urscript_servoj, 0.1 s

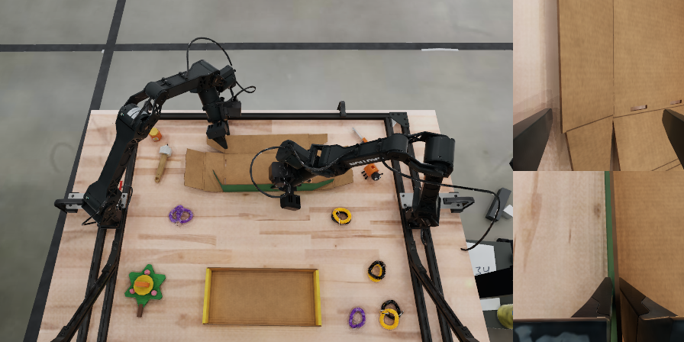R joints -16 109 58 -6 -10 -15, 97 -35 44, 0 59 -81, 100 2 1, 2. L joints 51 141 114 -76 32 48, 265 122 45, -48 -28 -83, -86 -1 50, 79. Camera -301 6 1047, 41 1 -91, 0 -100 -1
servoj([-0.2826, 1.9021, 1.0146, -0.0994, -0.1670, -0.2626]) # right
rq_move(247) # right
servoj([0.8845, 2.4662, 1.9983, -1.3288, 0.5511, 0.8392]) # left
rq_move(5) # left

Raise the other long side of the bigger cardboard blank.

rq_move(253) # right
servoj([0.8801, 2.4540, 1.9539, -1.2834, 0.5525, 0.8303]) # left
rq_move(0) # left
